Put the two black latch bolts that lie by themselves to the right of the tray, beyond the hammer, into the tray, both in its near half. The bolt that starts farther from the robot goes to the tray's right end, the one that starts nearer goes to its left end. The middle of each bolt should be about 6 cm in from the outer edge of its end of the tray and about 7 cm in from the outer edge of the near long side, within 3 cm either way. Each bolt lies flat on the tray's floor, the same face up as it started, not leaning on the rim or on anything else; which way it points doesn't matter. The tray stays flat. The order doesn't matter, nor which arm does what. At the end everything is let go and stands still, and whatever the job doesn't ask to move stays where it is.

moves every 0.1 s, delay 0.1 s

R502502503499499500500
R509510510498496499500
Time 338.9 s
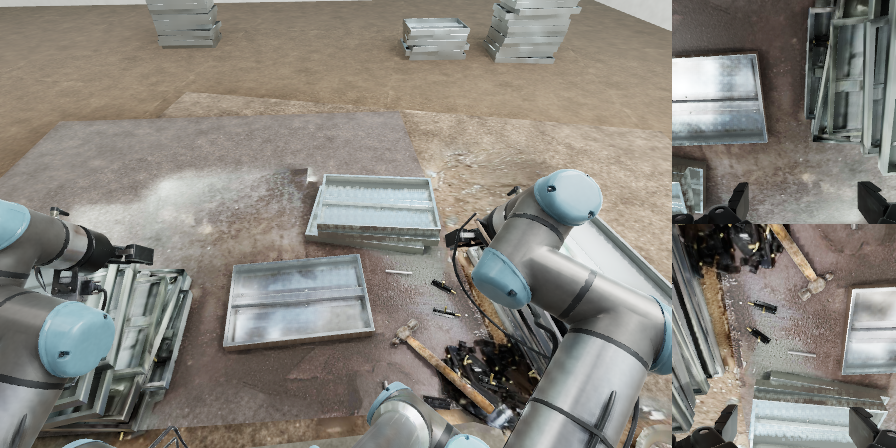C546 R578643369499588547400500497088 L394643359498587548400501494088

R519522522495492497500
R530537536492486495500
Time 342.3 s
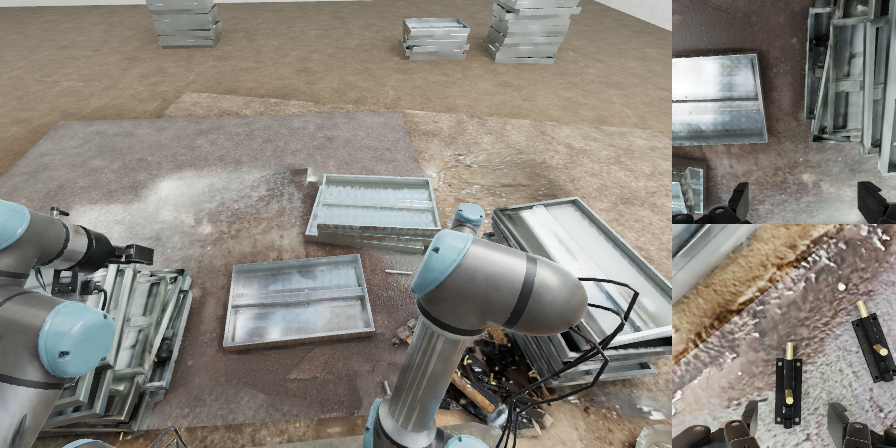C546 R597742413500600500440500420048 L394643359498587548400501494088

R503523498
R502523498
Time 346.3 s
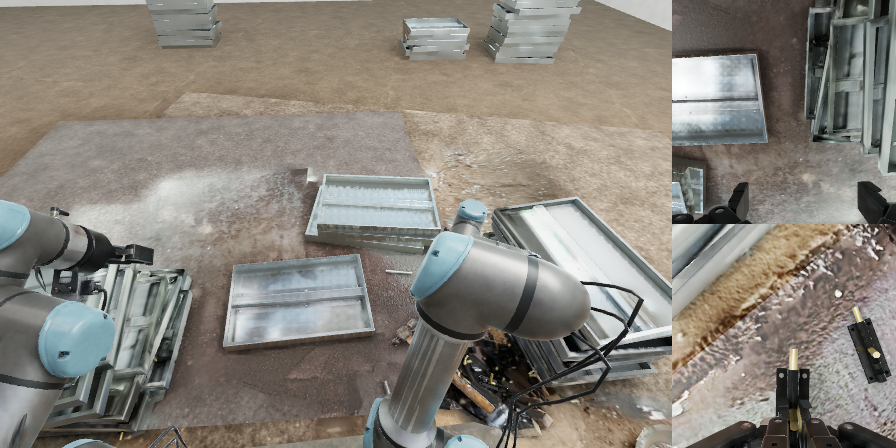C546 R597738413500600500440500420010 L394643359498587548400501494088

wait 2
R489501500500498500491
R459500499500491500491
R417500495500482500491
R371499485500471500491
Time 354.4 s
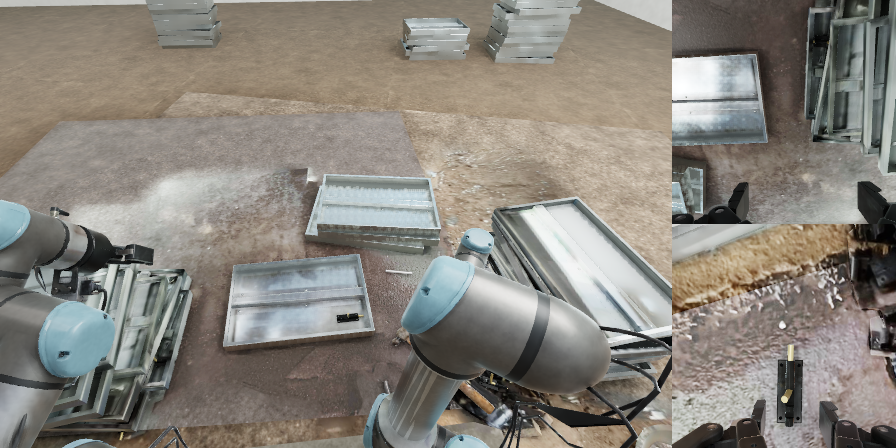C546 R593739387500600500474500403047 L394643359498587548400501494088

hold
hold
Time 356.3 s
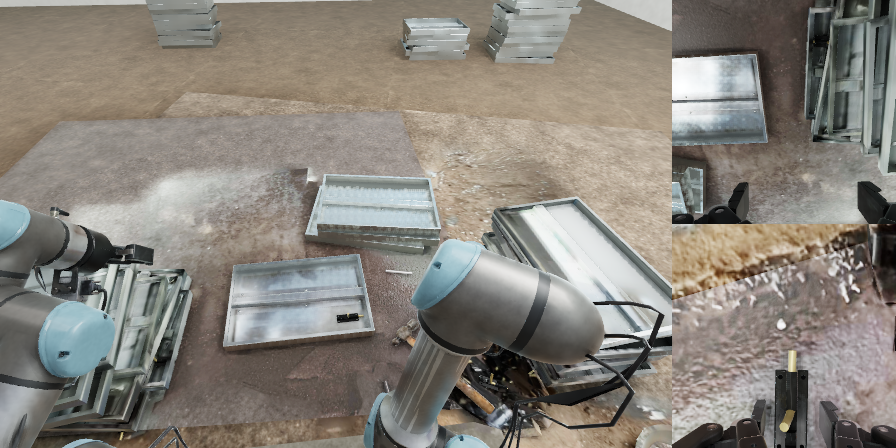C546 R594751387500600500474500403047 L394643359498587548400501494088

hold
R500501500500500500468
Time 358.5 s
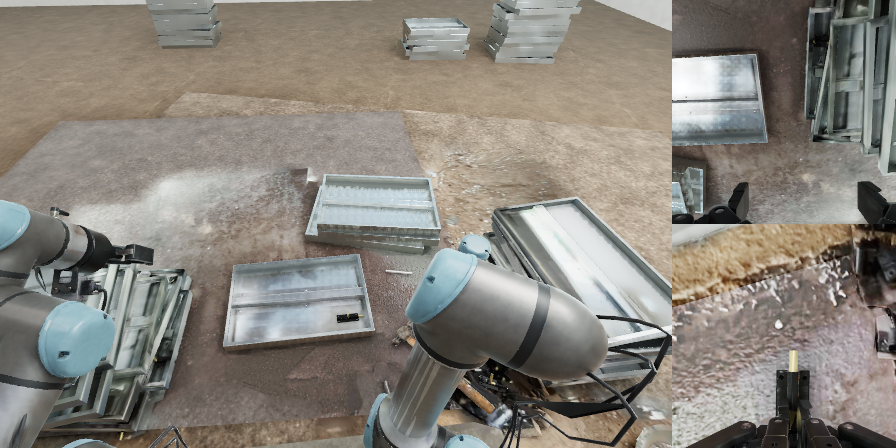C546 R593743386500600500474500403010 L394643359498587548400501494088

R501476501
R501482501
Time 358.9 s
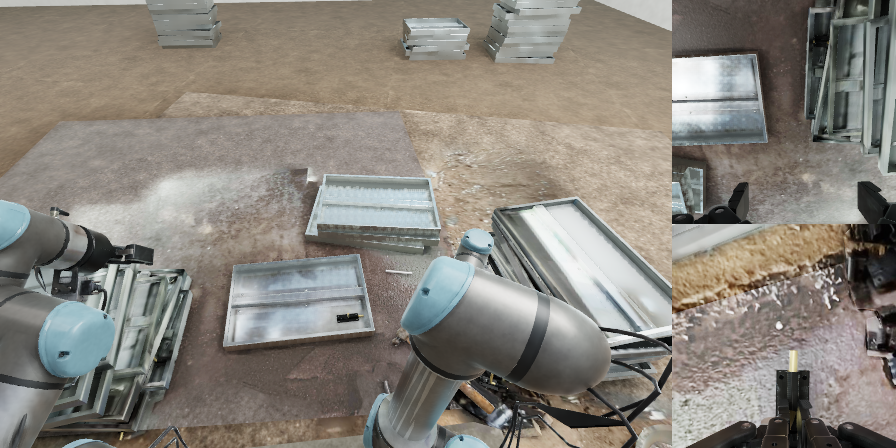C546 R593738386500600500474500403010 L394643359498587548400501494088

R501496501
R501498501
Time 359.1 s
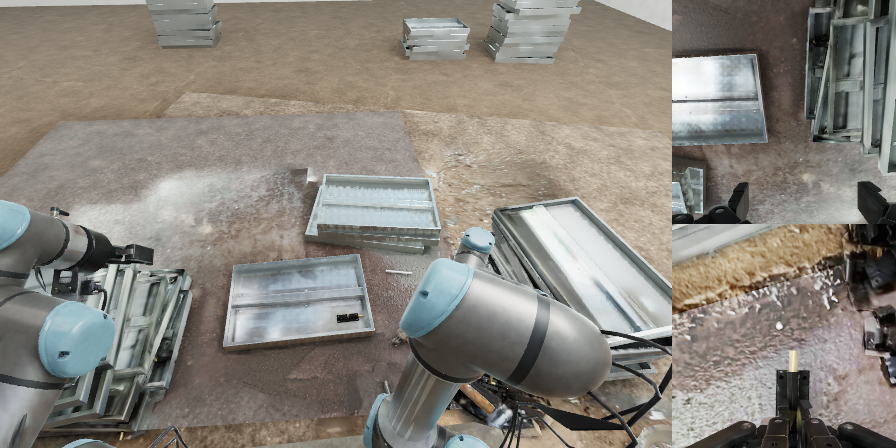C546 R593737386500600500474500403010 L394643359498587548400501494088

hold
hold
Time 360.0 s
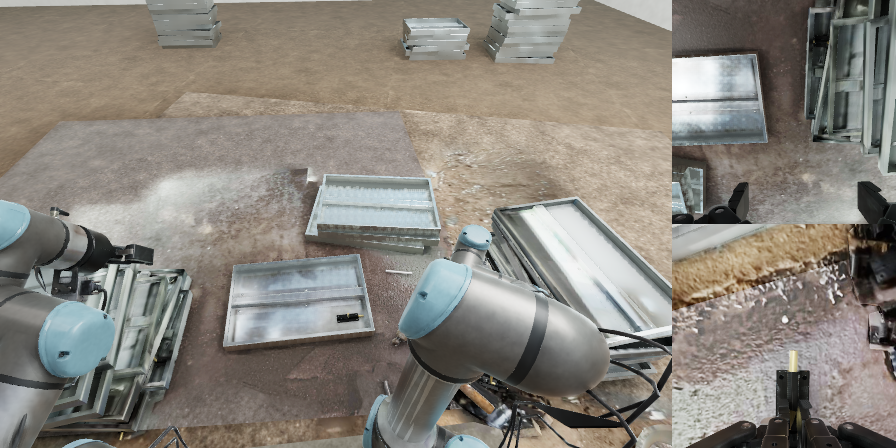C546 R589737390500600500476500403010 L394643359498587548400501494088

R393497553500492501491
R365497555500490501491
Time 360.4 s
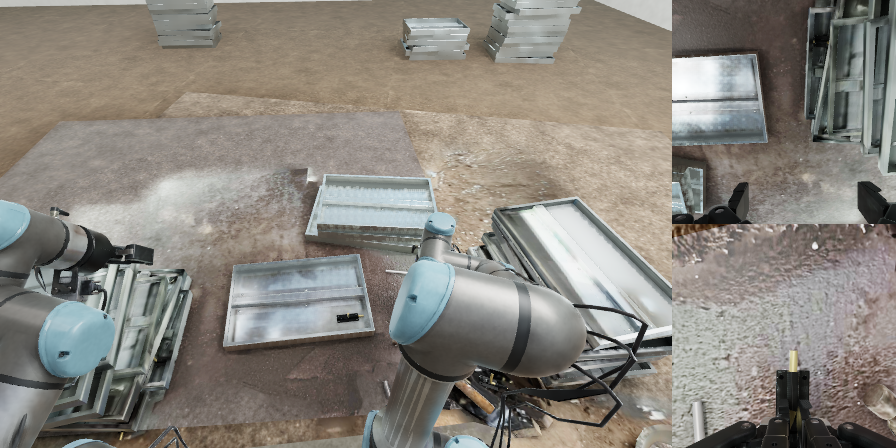C546 R563736403500600500483500402010 L394643359498587548400501494088

R401499523499494500491
R375500519499492500491
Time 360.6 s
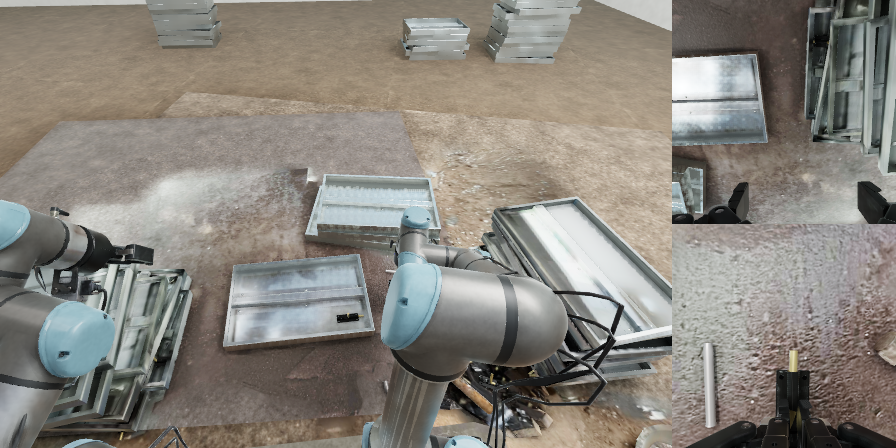C546 R549735407500600500486500401010 L394643359498587548400501494088

R348501510500491500491
R373501505500492500491
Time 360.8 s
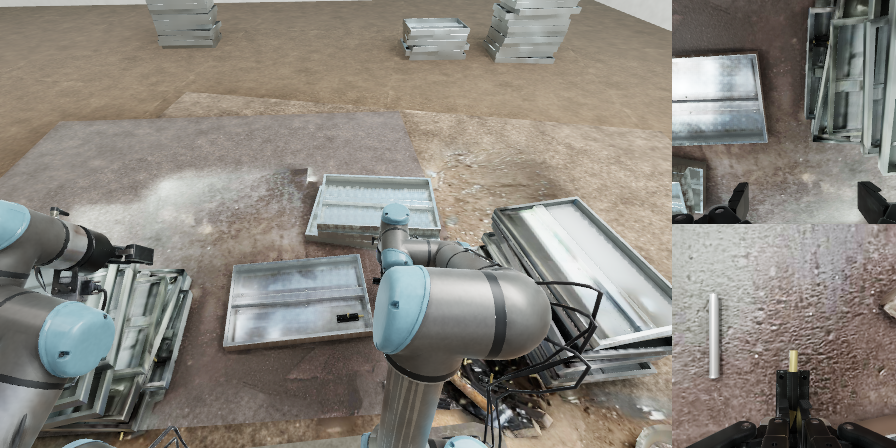C546 R535735409500600500489500401010 L394643359498587548400501494088

R348502494500491500491
R387502491500494500491
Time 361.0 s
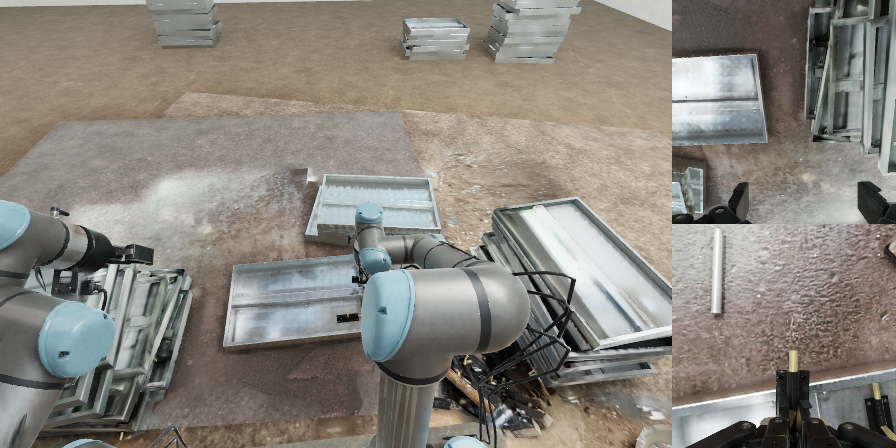C546 R518735409500600500493500400010 L394643359498587548400501494088

R363502478500492500491
R397502480499494500491
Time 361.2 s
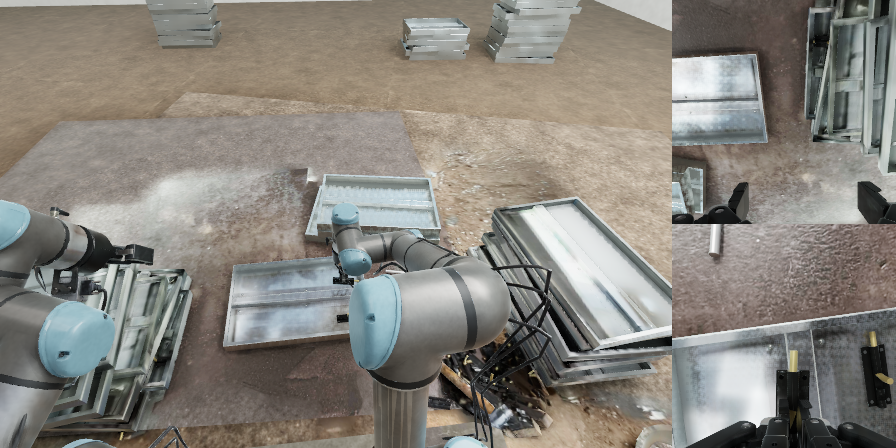C546 R503736408500600500496500400010 L394643359498587548400501494088

R372503465499493500491
R403503470499495500491
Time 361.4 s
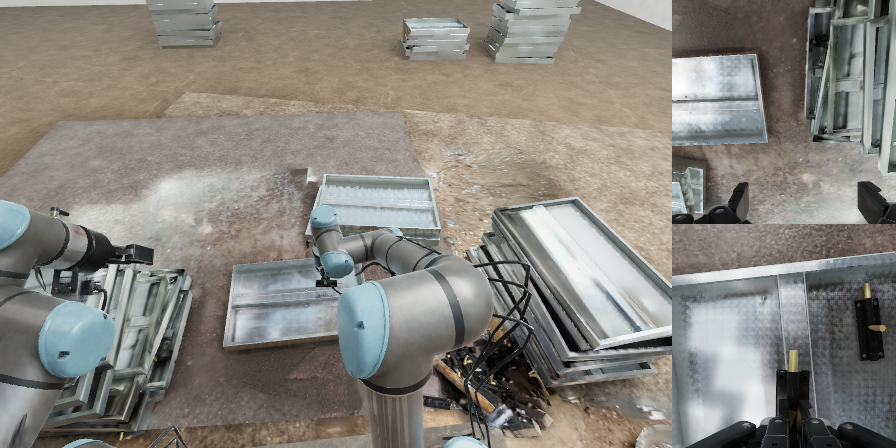C546 R489736405500600500498500400010 L394643359498587548400501494088

R382504455500493500491
R371505442500493500491
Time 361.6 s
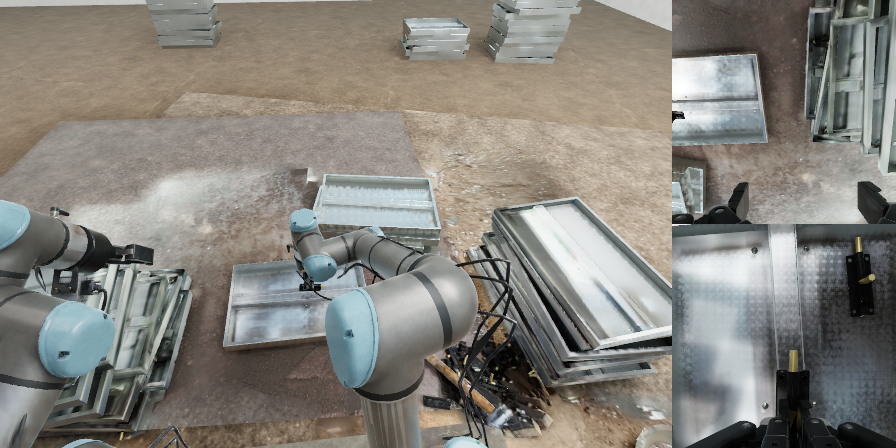C546 R476736401500600500501500400010 L394643359498587548400501494088

R395504450500494500491
R391505440500494500491
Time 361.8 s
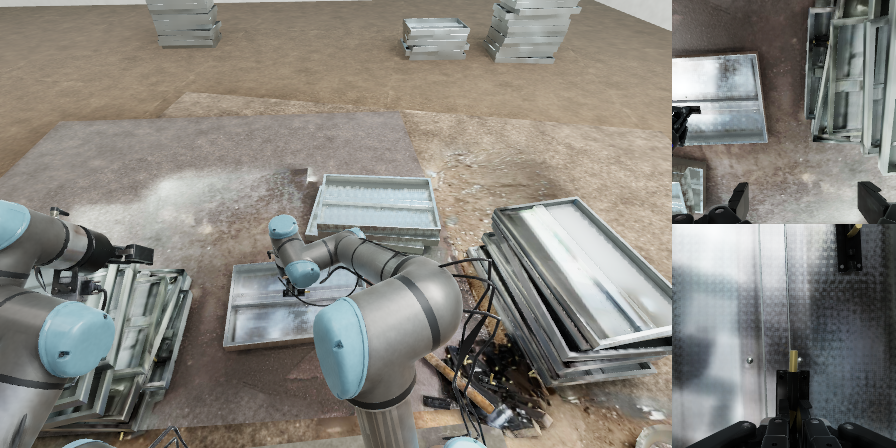C546 R460736394500600500504500400010 L394643359498587548400501494088

R399505437500494499491
R409505438500494499491
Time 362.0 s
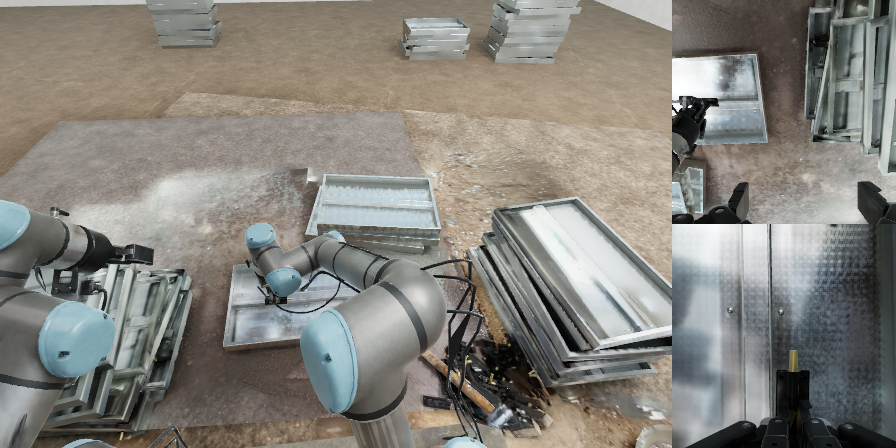C546 R448737388500600500506500400010 L394643359498587548400501494088

R428504448500495499491
R452503463499497500491
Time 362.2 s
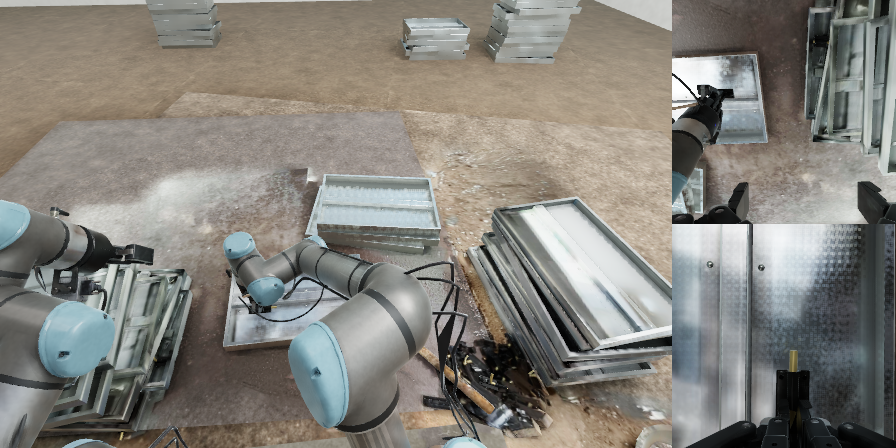C546 R437737380500600500509500400010 L394643359498587548400501494088

R472502477
R485502487
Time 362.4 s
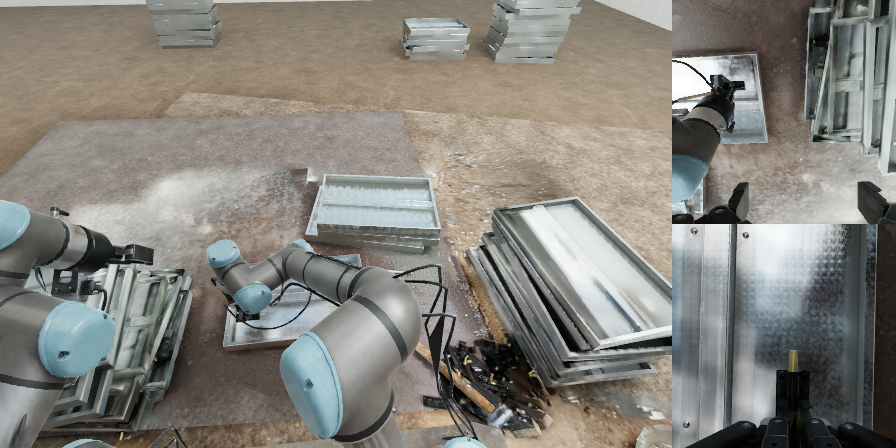C546 R432737376500600500510500401010 L394643359498587548400501494088

R493502493
R497502496
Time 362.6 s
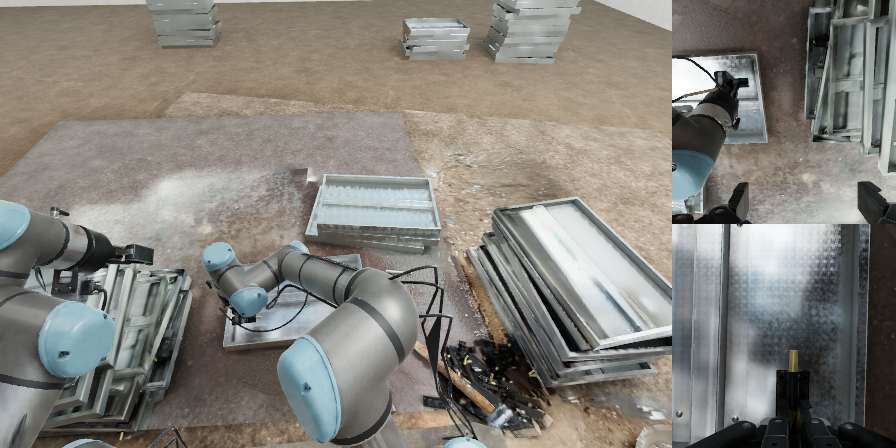C546 R431738375500600500510500401010 L394643359498587548400501494088

R499501498
hold
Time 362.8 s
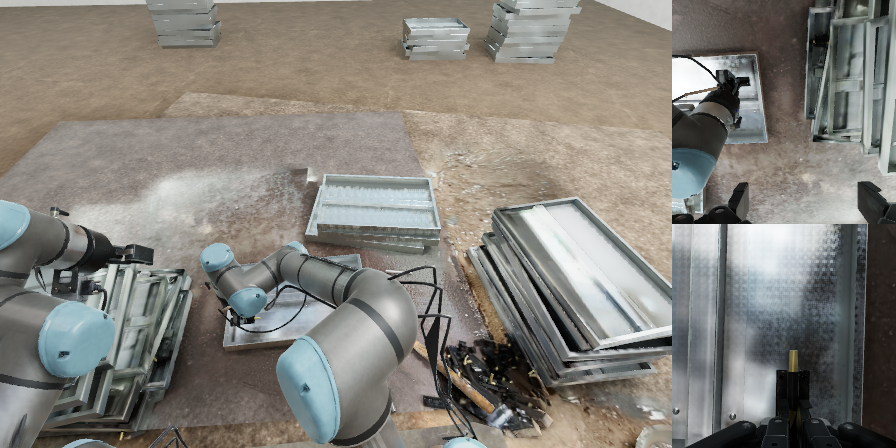C546 R430738374500600500510500401010 L394643359498587548400501494088

hold
hold
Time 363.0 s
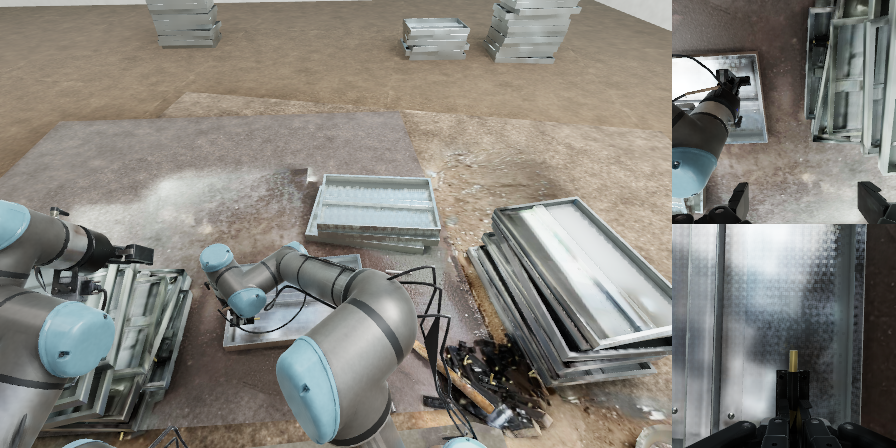C546 R430738374500600499510499401010 L394643359498587548400501494088

hold
R501505501
R501510501
R501515502
R501518502
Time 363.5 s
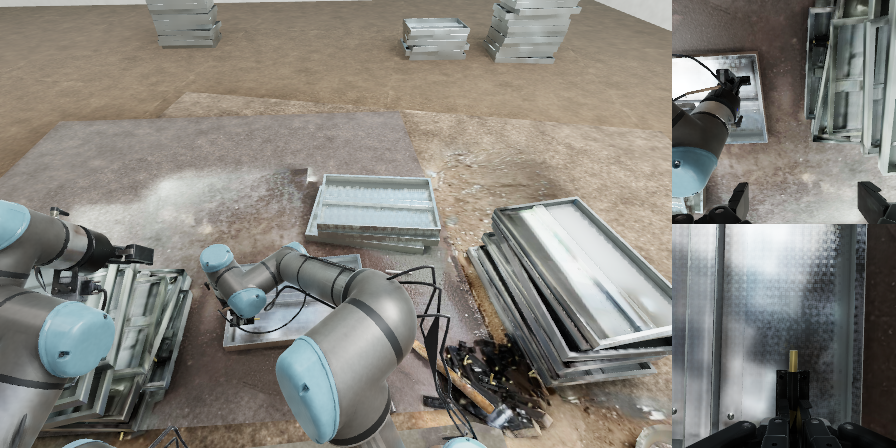C546 R430739374500600499510499401010 L394643359498587548400501494088

R501520501
R501521501
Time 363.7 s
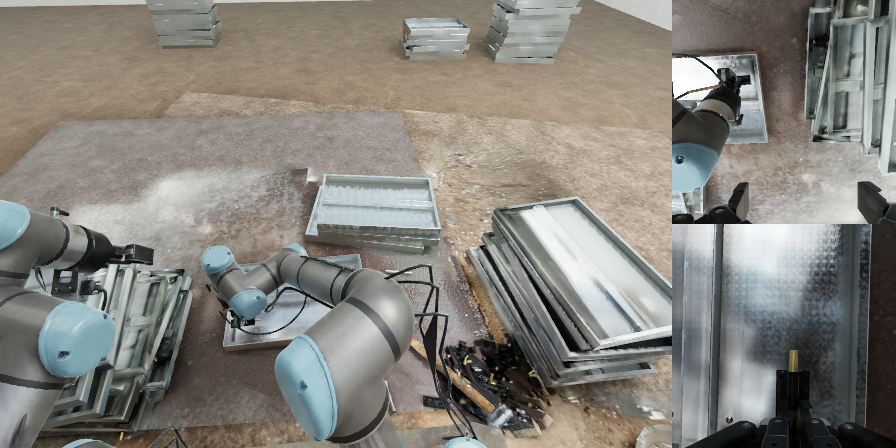C546 R430741375500600499510499401010 L394643359498587548400501494088

R501521500
R501521500
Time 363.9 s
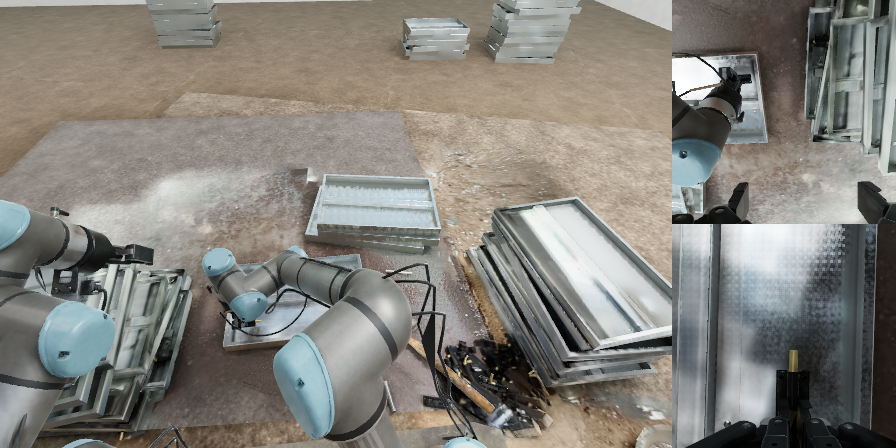C546 R430744375500600499510499401010 L394643359498587548400501494088

R501519500
R501518500
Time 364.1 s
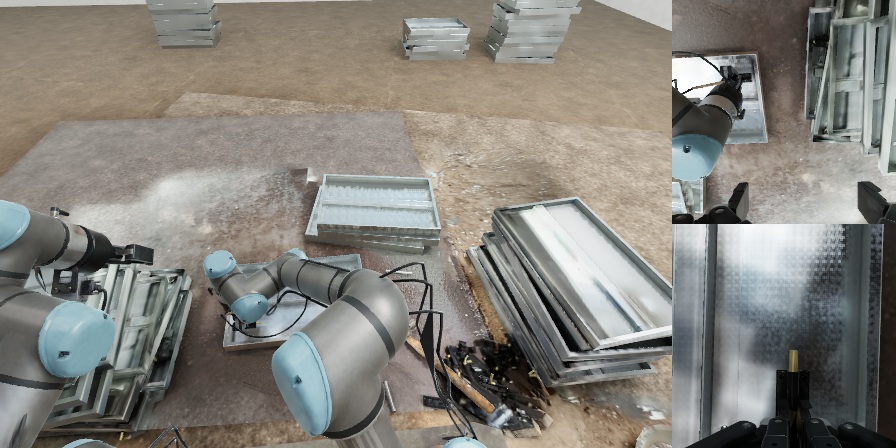C546 R430746375500600499510499401010 L394643359498587548400501494088

R501514500
R501511500
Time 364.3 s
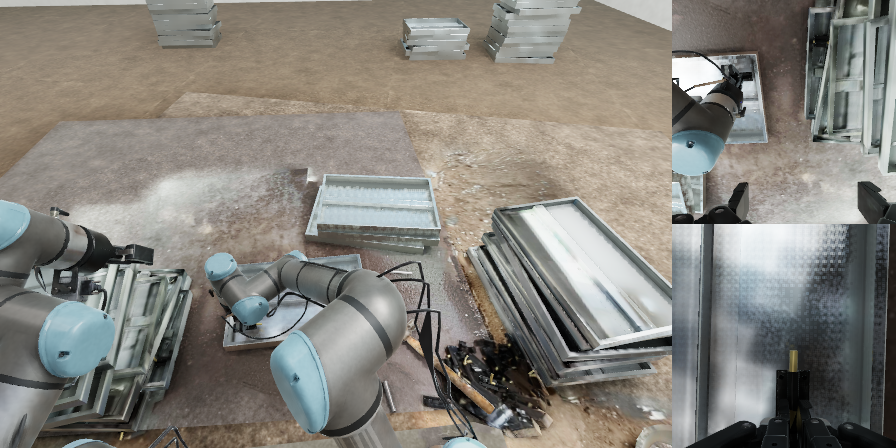C546 R430748375500600499510499401010 L394643359498587548400501494088

R501508501501500500537
R501505501501500500537
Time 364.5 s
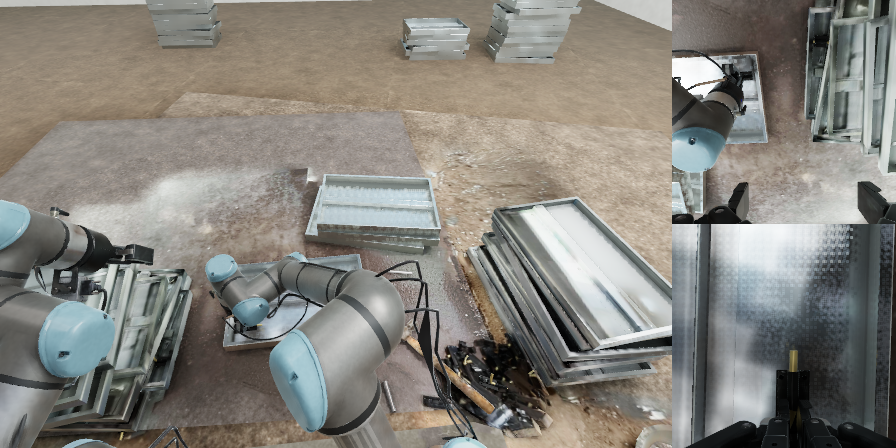C546 R430749375500600499510500401010 L394643359498587548400501494088

R501502501500500500537
R500500500500500500537
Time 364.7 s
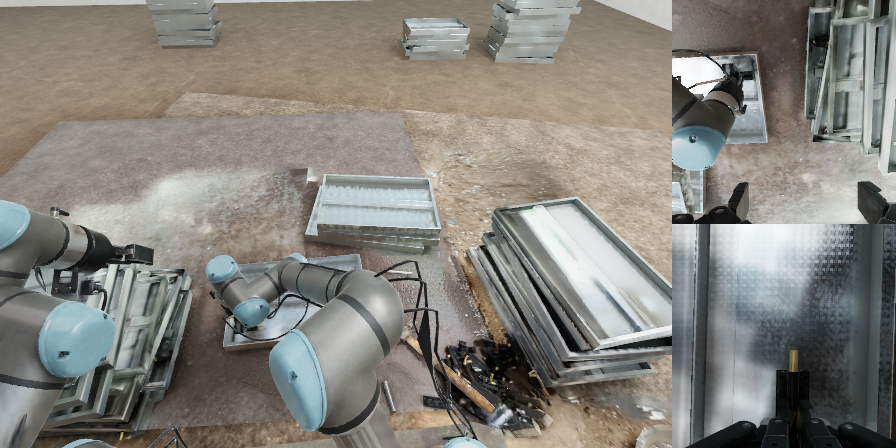C546 R430750375500600500510500401021 L394643359498587548400501494088

R500494500500500499526
R500488500500500499511
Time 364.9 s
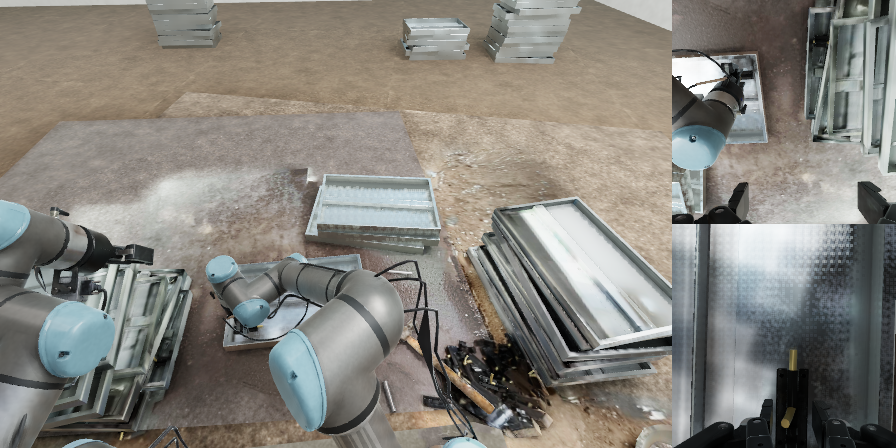C546 R430750375500600500510500401047 L394643359498587548400501494088

R500482500
R500477500
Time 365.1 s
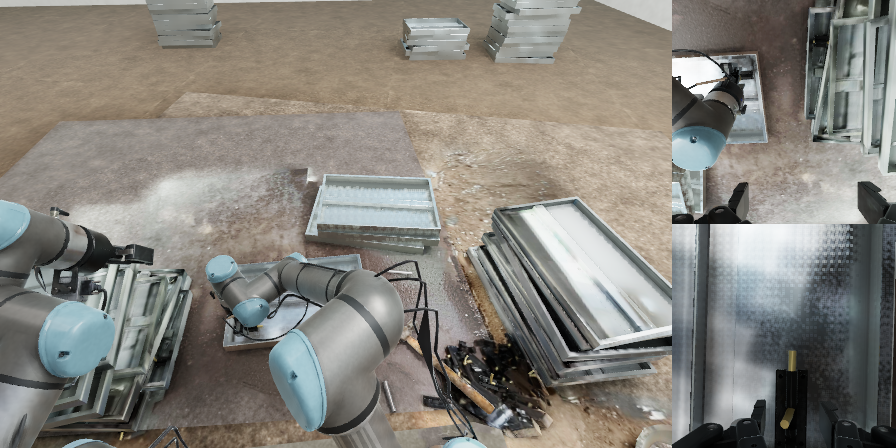C546 R431749375500600499510499401047 L394643359498587548400501494088

R499480500
R499479500
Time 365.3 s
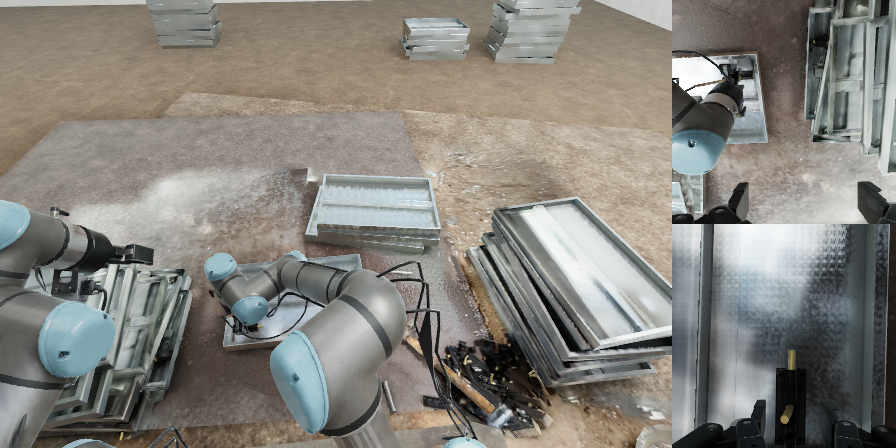C546 R431746375501600499510499401047 L394643359498587548400501494088

R499478500
R499482501
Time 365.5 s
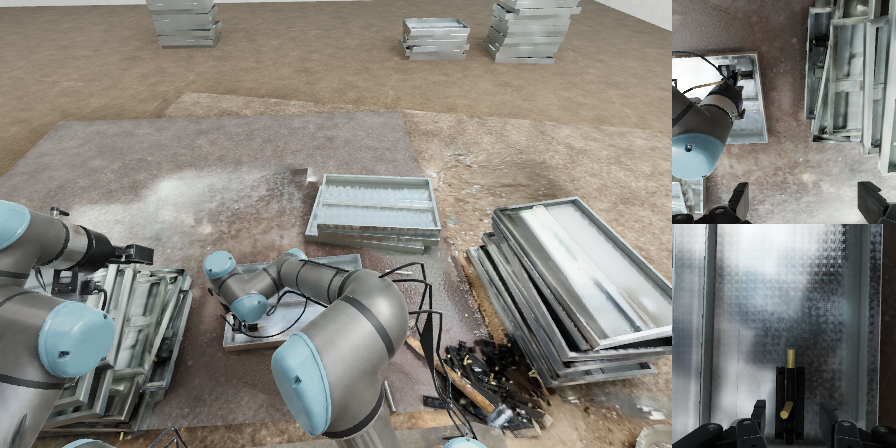C546 R431744375501600499510499401047 L394643359498587548400501494088

R499480501
R499479501
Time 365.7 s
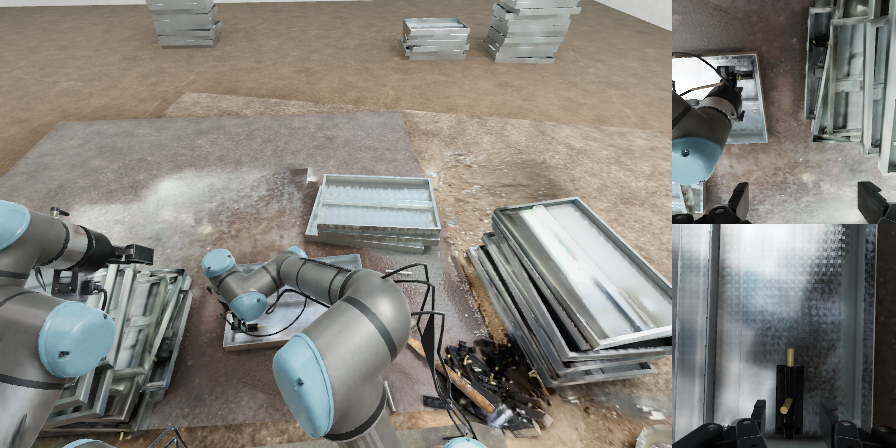C546 R431742375501600499510499401047 L394643359498587548400501494088

R499482500
R499480500500500501528
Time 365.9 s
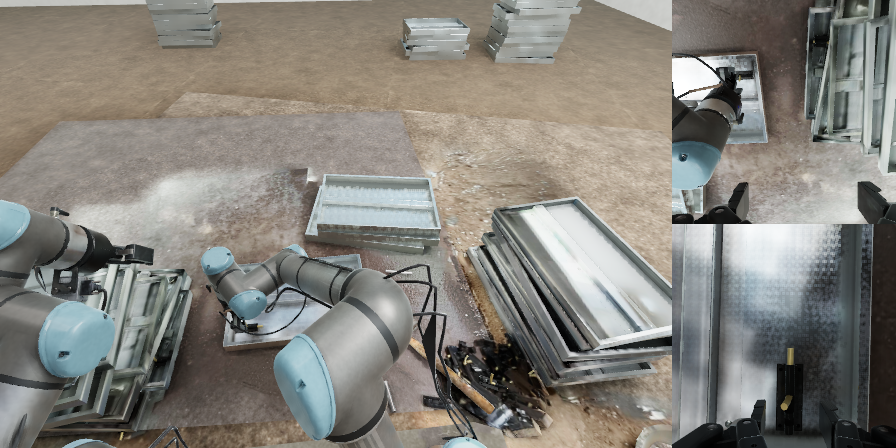C546 R431740375501600499510499401047 L394643359498587548400501494088

R499478500500500501528
R499482500500500501528
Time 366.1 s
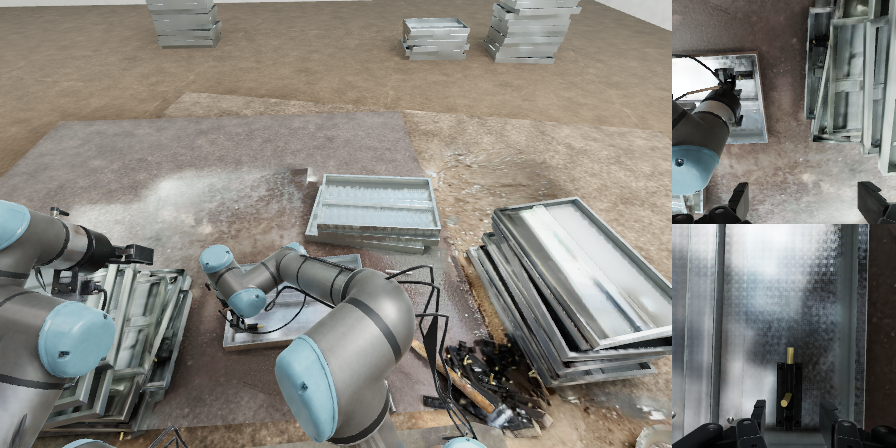C546 R431738374501600499510499401047 L394643359498587548400501494088

R500480501501500501540
R500478501501500500528
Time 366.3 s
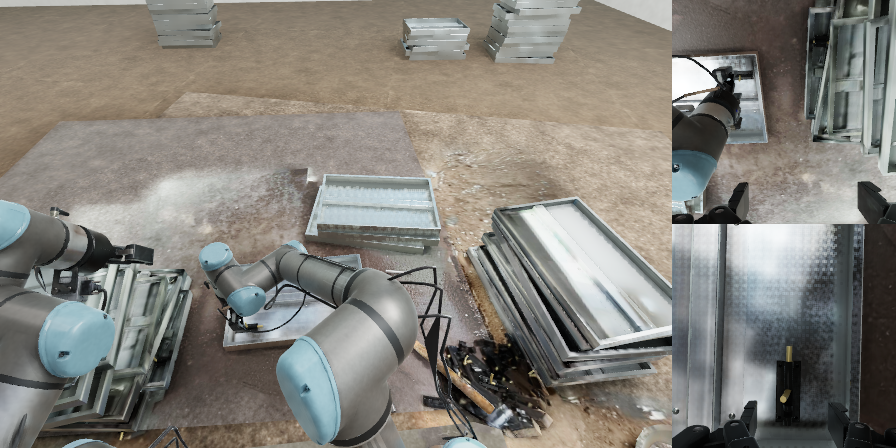C546 R430736374500600499510499401074 L394643359498587548400501494088

R500482501501500500514
R500486501501500500514
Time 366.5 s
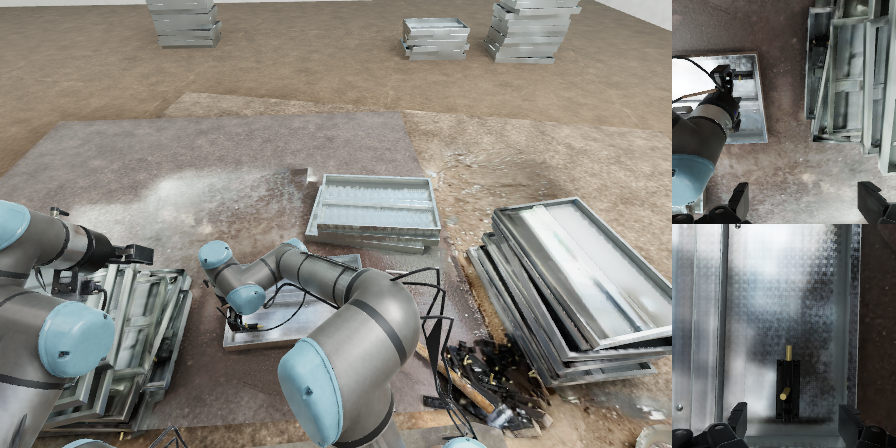C546 R431734374500600500510500401085 L394643359498587548400501494088

R500490501
R499494500
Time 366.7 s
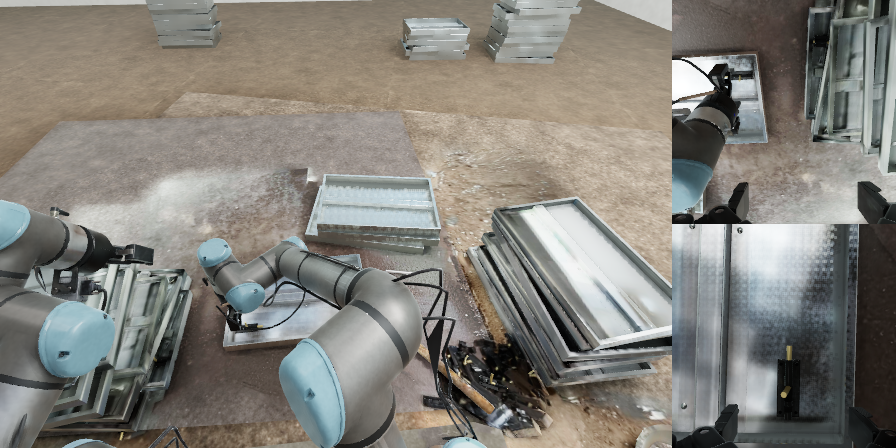C546 R431733375500600500510500401088 L394643359498587548400501494088

R499495500
R499496500
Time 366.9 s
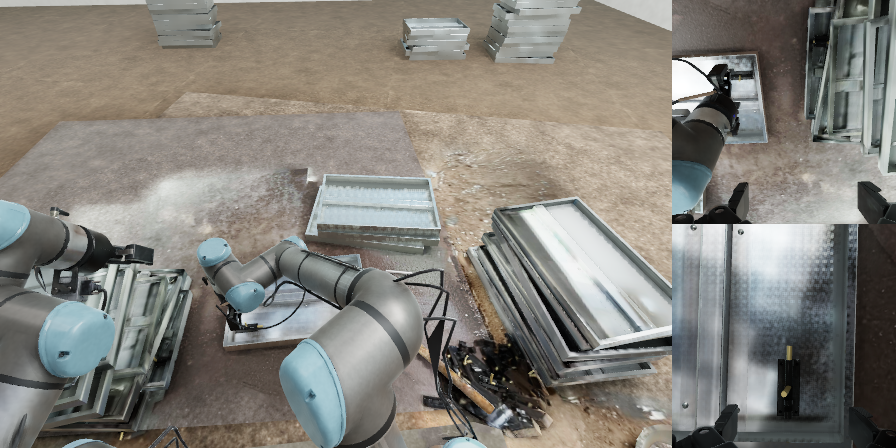C546 R431732375500600500510500401088 L394643359498587548400501494088

R499497500
R500498500
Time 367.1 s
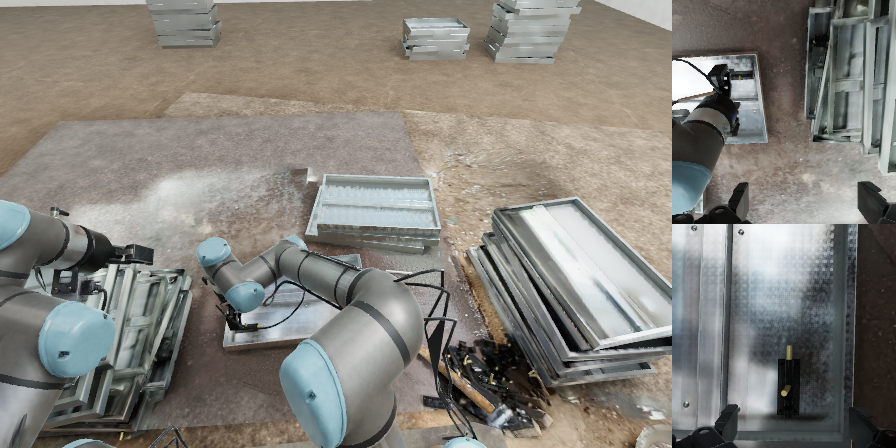C546 R430732375500600500510500401088 L394643359498587548400501494088

hold
hold
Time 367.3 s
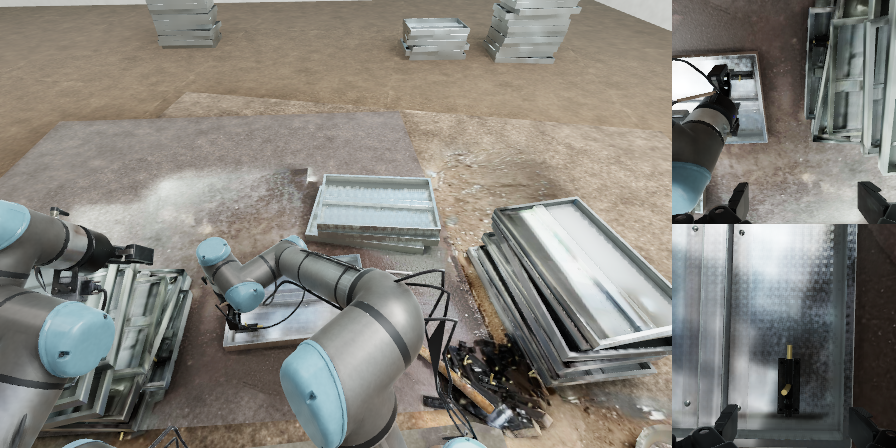C546 R430731375500600500510500401088 L394643359498587548400501494088

hold
hold
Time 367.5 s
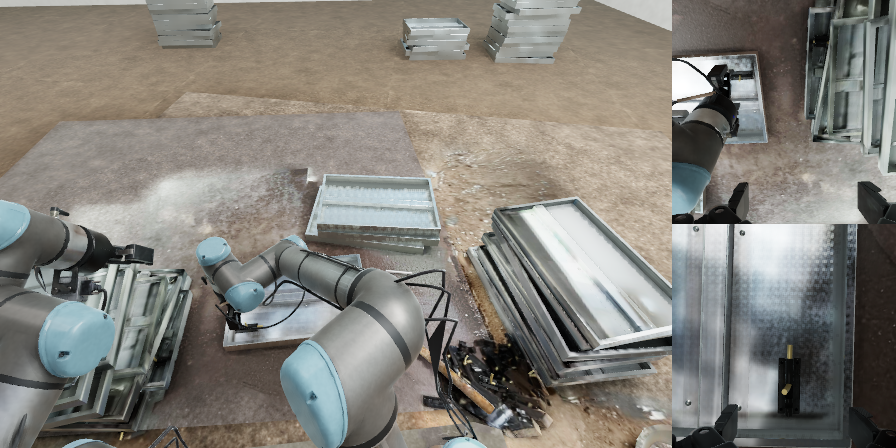C546 R430731375500600500510500401088 L394643359498587548400501494088

hold
hold
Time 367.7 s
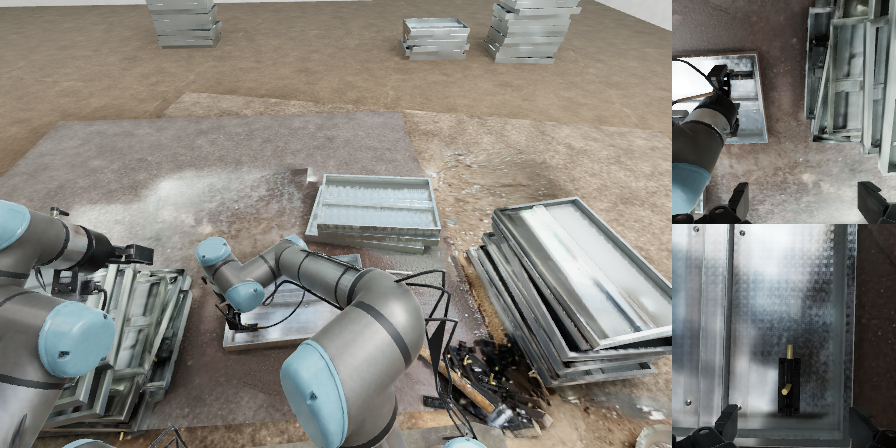C546 R430731375500600500510500401088 L394643359498587548400501494088

hold
hold
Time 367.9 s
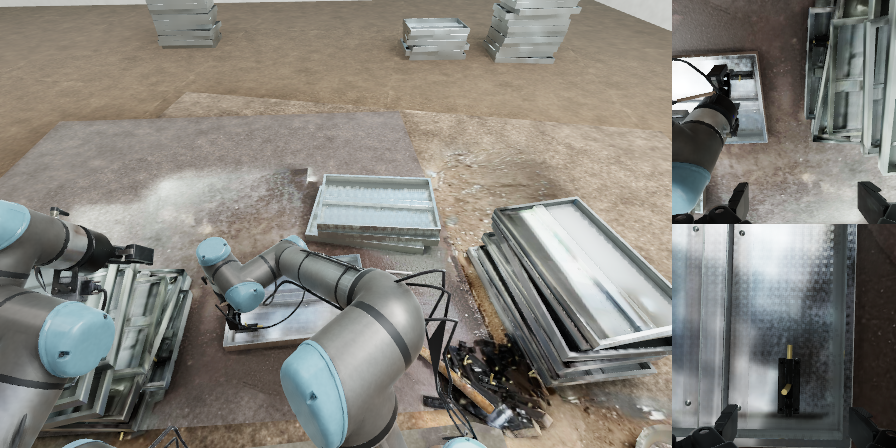C546 R430731375500600500510500401088 L394643359498587548400501494088

hold
hold
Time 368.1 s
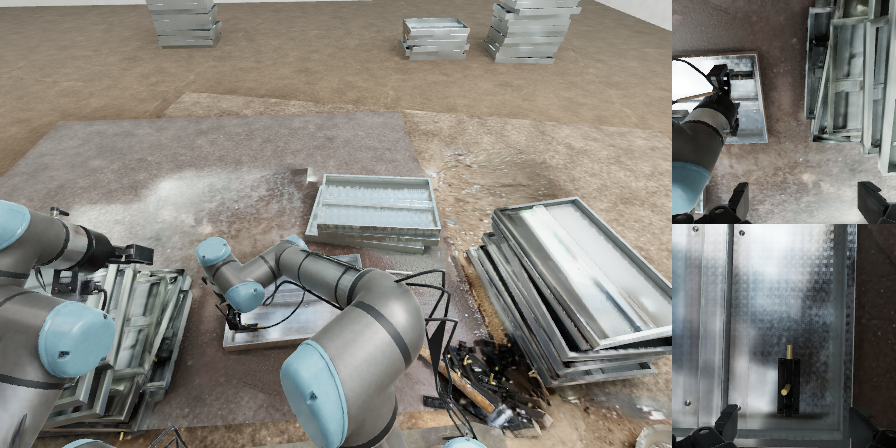C546 R430731375500600500510500401088 L394643359498587548400501494088

hold
hold
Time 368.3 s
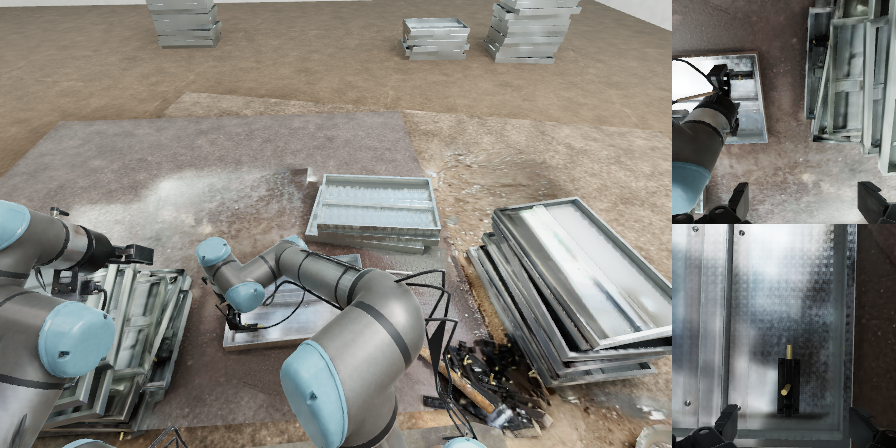C546 R430731375500600500510500401088 L394643359498587548400501494088

hold
hold
